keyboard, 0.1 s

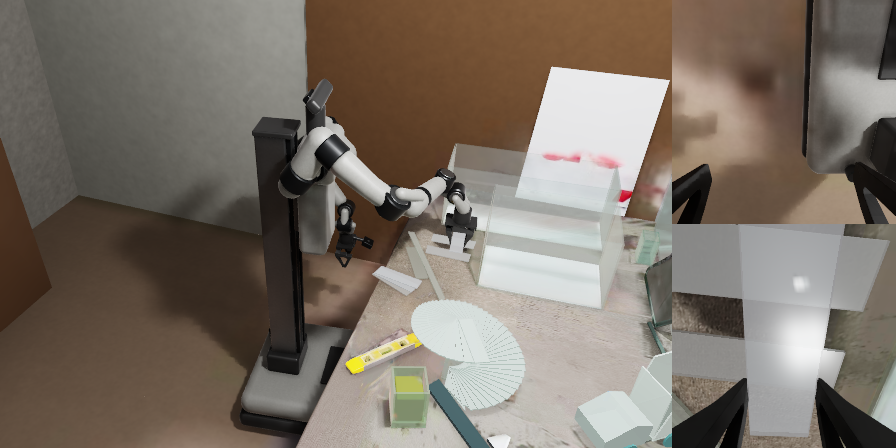R 407 1201 1646, -2 100 0, 97 2 -22, 43. L 43 1527 1983, 1 100 0, -20 0 -98, 89. Base. Camera 1249, 0 56 83, 100 0 0

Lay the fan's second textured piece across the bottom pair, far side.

R> d3 f2 w5 l1 x43
